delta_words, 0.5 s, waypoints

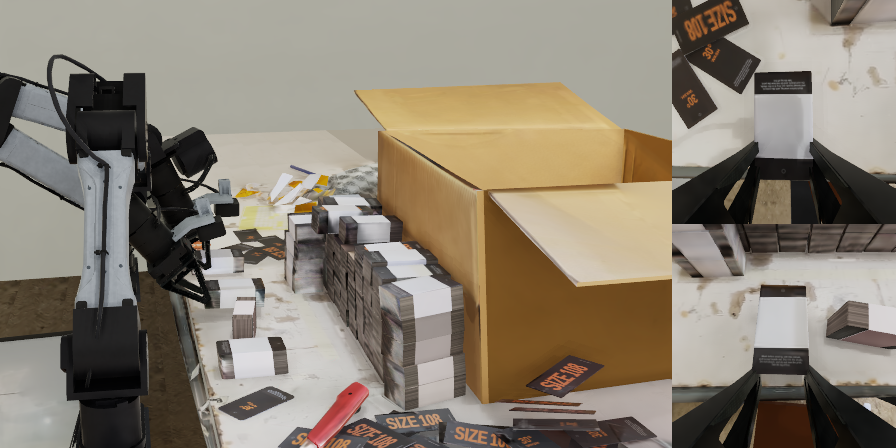R -209 464 1332, 62 77 14, 23 -1 -97, 46. L -236 477 1544, 39 91 14, 25 4 -97, 46. Camera 508, 0 26 97, 100 0 0

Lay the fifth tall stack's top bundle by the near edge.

R right 1 down 21 near 4 cw 1 tipright 2 close 18 L right 5 down 4 near 6 tipnear 2 cw 2 tipright 2 close 15
